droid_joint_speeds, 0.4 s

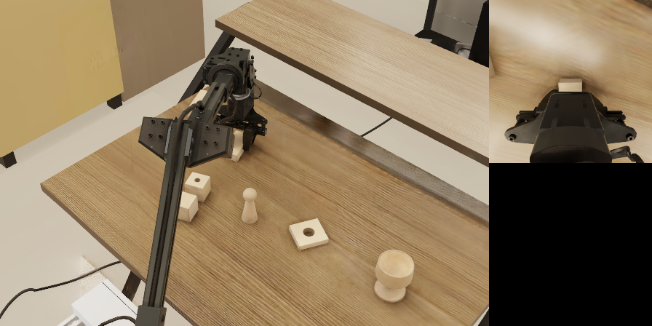R joints 32 51 -42 2 80 11, 406 248 17, 0 0 -100, 34 -94 0, 28. Camera -196 -328 722, 54 50 -67, 68 -73 0

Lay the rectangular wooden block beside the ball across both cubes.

[0.00, -0.03, -0.15, 0.00, 0.20, 0.00, 0.65]
